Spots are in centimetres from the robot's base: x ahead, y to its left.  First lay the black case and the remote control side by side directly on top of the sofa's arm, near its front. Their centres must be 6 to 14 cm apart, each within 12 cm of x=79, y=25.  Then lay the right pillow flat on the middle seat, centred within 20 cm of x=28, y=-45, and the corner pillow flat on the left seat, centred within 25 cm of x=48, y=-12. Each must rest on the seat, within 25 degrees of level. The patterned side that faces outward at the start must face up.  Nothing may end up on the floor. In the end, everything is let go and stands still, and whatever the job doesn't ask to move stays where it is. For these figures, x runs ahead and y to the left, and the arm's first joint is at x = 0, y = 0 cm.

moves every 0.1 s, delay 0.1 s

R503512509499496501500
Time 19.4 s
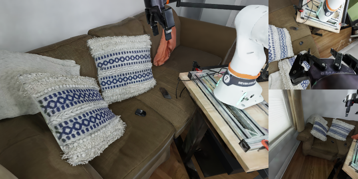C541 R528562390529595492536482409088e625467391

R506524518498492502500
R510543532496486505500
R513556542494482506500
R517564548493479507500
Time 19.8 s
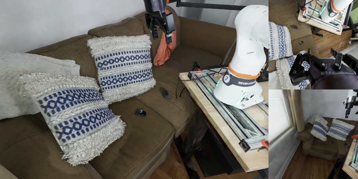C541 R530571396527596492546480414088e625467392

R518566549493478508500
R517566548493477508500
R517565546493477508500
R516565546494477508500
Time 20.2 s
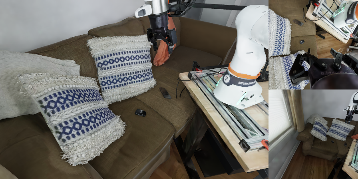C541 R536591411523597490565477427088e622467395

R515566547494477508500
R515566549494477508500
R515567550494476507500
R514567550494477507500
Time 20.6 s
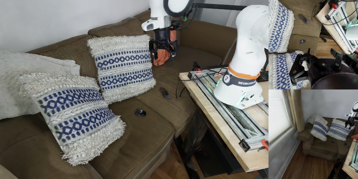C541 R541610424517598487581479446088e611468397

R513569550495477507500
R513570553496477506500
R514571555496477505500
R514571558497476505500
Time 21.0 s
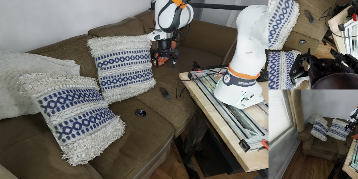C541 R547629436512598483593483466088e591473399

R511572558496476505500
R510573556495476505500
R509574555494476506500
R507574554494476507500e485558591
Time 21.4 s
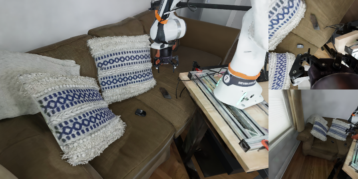C541 R553648452512597481599486490088e574485412

R507574553493477508500
R507573553493477509500e533561607
R506572555493478510500e545566602
R504565550493481509500
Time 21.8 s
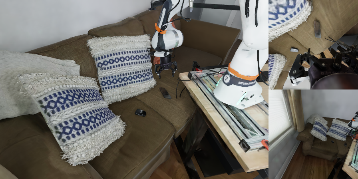C541 R559668465512596477598492515088e575501436

R501558544494484508500
R494541528497489506500e525544540
R489524515498493504500
R488510506499496502500
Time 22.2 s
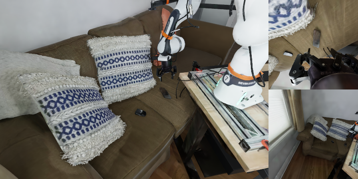C541 R562682475509596474596499527088e585514453

R489502503
R491499502
R495499502
R498499502
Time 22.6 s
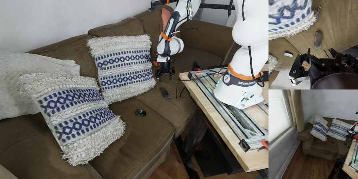C541 R559683476508596474596500529088e586516454

hold
hold
hold
hold
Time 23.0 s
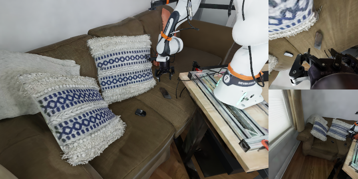C541 R559683476508596474596500529088e586516454

hold
hold
hold
R503515496500500500493
R505529492500501500493
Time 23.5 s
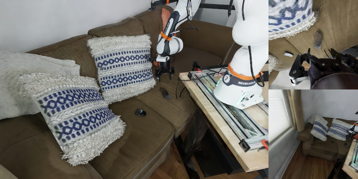C541 R559683476509596473596500529087e586518455

R508544488500501500488e505537516
R509554488501501501494e507547519
R507552491501501502494
R503546493501501503500
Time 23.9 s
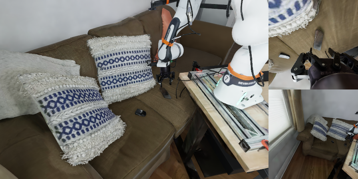C541 R563695471511595472596498529075e586526458

R498536497502501503500
R496529500502501503500e511529510
R495518502503501503500e511519508
R495510504502501503500
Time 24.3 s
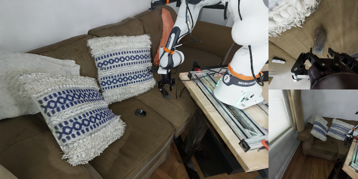C541 R564704469511595472596498529073e587535461

R496505504502501503500
R495502504502501503500
R495500502502501503500
R495500501501501503500
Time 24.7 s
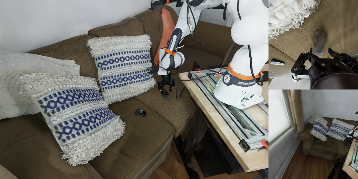C541 R564706470510596473596498529073e589537462

R497500500501500502460
R499500499500500502460
R500500499500500501460
R501500499500500501460
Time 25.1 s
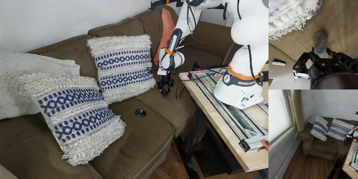C541 R562706470508596473596500528050e590537462

R501499499500500500460
R501499499500500500460
R501499499500500500460
R501499499500500500460
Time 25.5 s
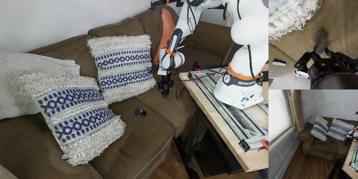C541 R562706470508596473596500528047e590537462

hold
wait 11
R498485496
R495470493500502500490
R480458478500508500490
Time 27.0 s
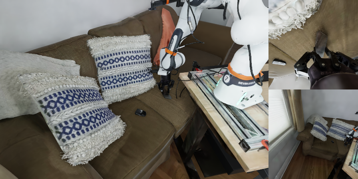C541 R563705468508596473596500528047e590534461

R466450465500514500490e493454486
R457447452500518499490e487452481
R454448445501519498490
R455452442501520498490
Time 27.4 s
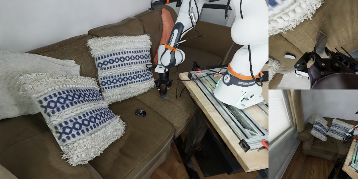C541 R551692456502596471599502514047e587525458

R456454441501521498490
R457456442501521498490
R457457443502521498490
R457458445502521498490
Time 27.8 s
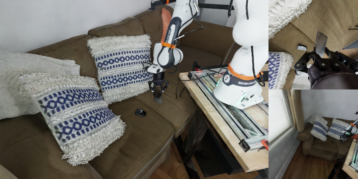C541 R538681436498595470600501495047e580515450

R456458445502522499490
R455458445502522499490
R454458445502522499490
R453458446502521499490
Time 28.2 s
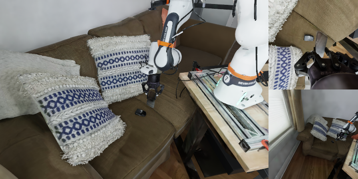C541 R525671417492596471597500474047e572507440

R452459446502521499490
R451459445502521499490
R450459445502522500490
R449458444502522500490
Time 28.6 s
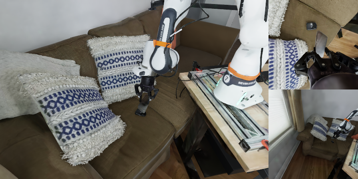C541 R512661399488596474590499456047e566500426

R449458443501522500490
R448458443501522500490
R445457442501522501490
R442457441501522501490
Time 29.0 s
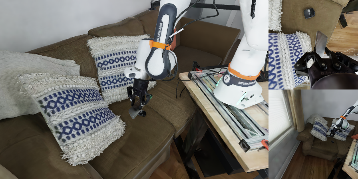C541 R500651381484596478579499438047e562493408

R441458441501522501490
R441458439500522500490
R442458437499522500490
R442457436498522500490
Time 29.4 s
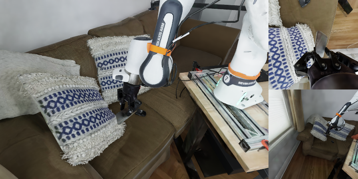C541 R486640364479596484564501424047e562489387

R443458435498522500490
R443459435498522499490
R443461435498521499490
R442463435499521499490
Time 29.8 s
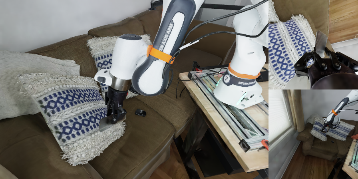C541 R472629345475596487547500412047e566487369

R441467436500521499490
R437477437501521499490
R432486437501521499490
R427500439502522500490
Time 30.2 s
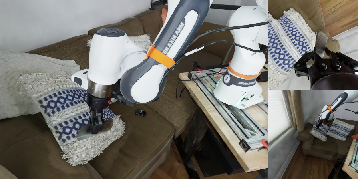C541 R459618327474596490527498404047e567491357

R422511441503522500490
R419524444503521500490
R417533446504520500490
R423540451504518501490
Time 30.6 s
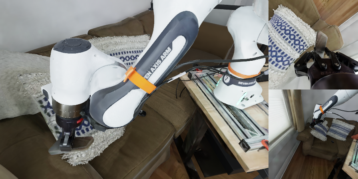C541 R441621312474596496505497400047e560507346

R429540455504516501490
R443527461503510503490
R452514464501505505490
R463505467500501505490
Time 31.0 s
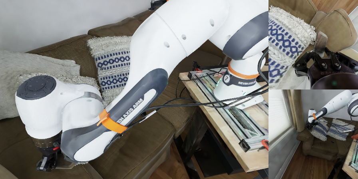C541 R428635306475597502491500400047e551530342

R479510478
R487518488
R491516493
R494511494
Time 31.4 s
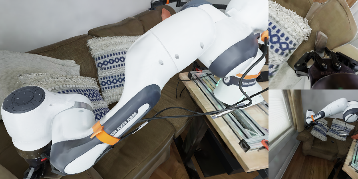C541 R424638302473596502491499400047e548540343

R496504493
R497499493
R497497493
R498498494
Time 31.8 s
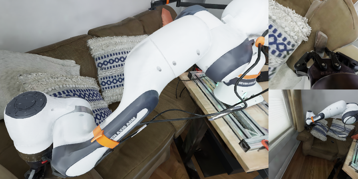C541 R423640302473596502491500400047e548544344

R497498494
R495496493
R496496493
R496496494
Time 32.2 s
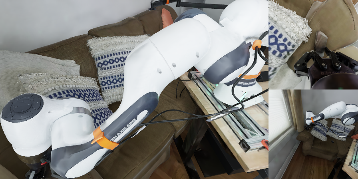C541 R423640302474596503490501400047e547546344

R498496496
R499496498
R500496500
R500497501
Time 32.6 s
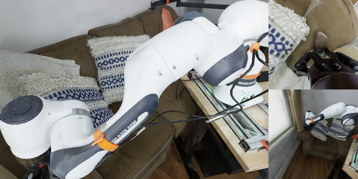C541 R422640301473596503491500400047e547547344

R501498501
R501498501
R501499501
R501499501
R501499501
R501498501
R501498501
R501498501
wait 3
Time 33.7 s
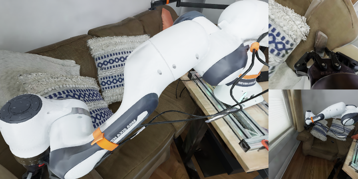C541 R422639301473596503491500400047e547547344

hold
hold
R502501501
R501501500500500500516
R500501500500500500516
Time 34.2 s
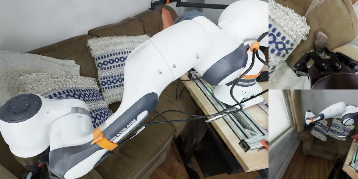C541 R422639301473596503491500400047e547546344

R500500499500500500516
R500501499500500500510
R501487500
R503473501
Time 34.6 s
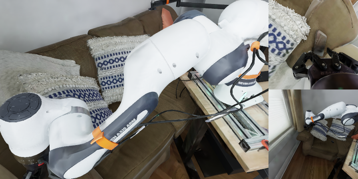C541 R422638301473596503491500400063e548544344

R516465510500501500500
R521470512
R537469521500501499500
R552471531500501498500
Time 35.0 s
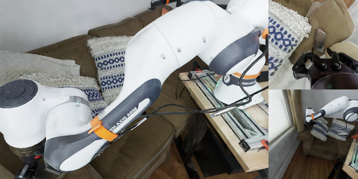C541 R424629303473596503488500401063e551532343

R565471541500502498500
R576481554500503496506
R588499568500504494506
R593526583501504492506
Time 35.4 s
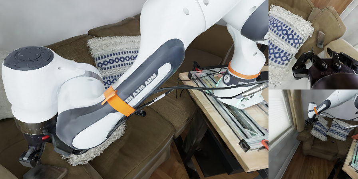C541 R434612309469595501486497401069e559511343

R594545590502504491500
R586555590502504492500
R570548578501503496500
R552537565499502500500
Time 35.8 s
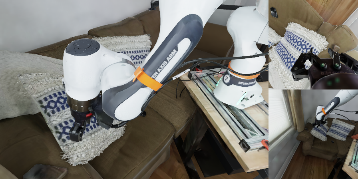C541 R459627336480598506481502402071e566497349

R541531558497502501500
R535530555496502502505
R531531555496503502505
R529531556497503502506
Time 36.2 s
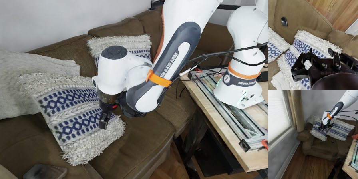C541 R474639354483598507478503402076e565494355

R527532557497503502500
R526533557497503502500
R525534558498503502500
R524536560498504503500
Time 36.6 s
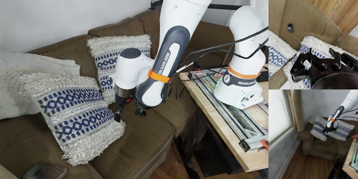C541 R487650372485599505475501403078e559495365

R523539561499504503500
R523542561499504503506
R523544562500504502506
R523545562500504502506
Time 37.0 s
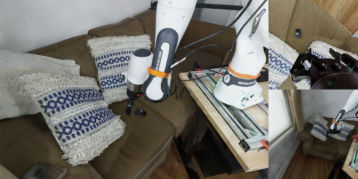C541 R498661390487599504471500404084e553499381

R522546562500504502500
R522547561500504502500
R522547562500504502500
R518543556500503503500
